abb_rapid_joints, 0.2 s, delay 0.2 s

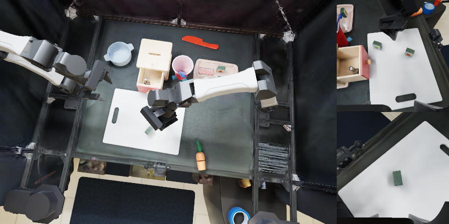R joints 12 120 102 -43 -18 -28, -126 10 100, -40 39 -83, 71 70 -1, 51. L joints -16 52 58 -52 -2 -2, -57 238 210, -15 -68 -72, -98 21 0, 74. Camera -294 -23 954, 23 1 -97, 9 -100 1
T_ROB_R: MoveAbsJ [11.7,120.3,102.4,-43.3,-18.2,-28.5], vmax, fine, tool0;
T_ROB_R: g_MoveTo 51.1;
T_ROB_L: MoveAbsJ [-15.9,51.6,58.1,-52.2,-2.1,-2.3], vmax, fine, tool0;
T_ROB_L: g_MoveTo 73.9;

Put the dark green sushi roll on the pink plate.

T_ROB_R: MoveAbsJ [12.9,132.3,122.1,-52.6,-20.8,-33.1], vmax, fine, tool0;
T_ROB_R: g_MoveTo 51.0;
T_ROB_L: g_MoveTo 74.0;
